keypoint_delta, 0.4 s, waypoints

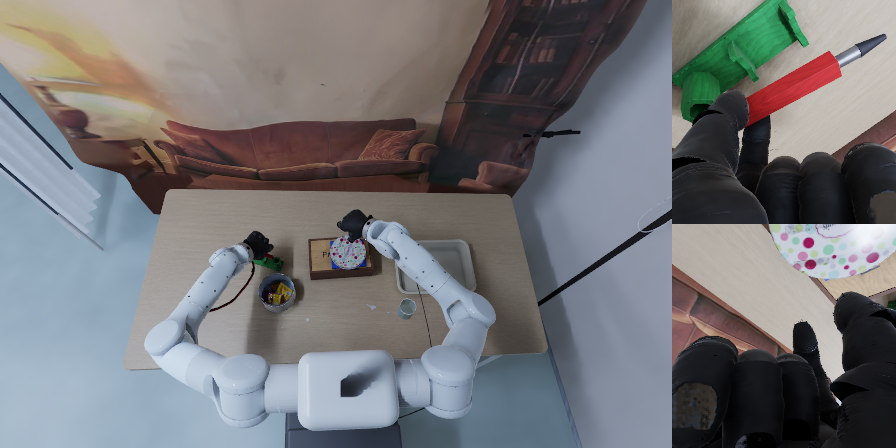R 42 1201 645, -44 88 -16, 35 0 -94, 28, tips 7 -130 189, 6 -166 191, -6 -135 119, 4 -134 105, 26 -135 103. L -276 1328 624, 25 96 -13, 32 5 95, 10, tips 24 141 186, 22 163 182, -2 143 106, 14 142 90, 39 133 86. Camera 1410, 0 87 50, 100 0 0

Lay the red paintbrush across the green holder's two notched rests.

R527517484499495539513515532t499501500i499498501 L465527524501496466509492482t500500500
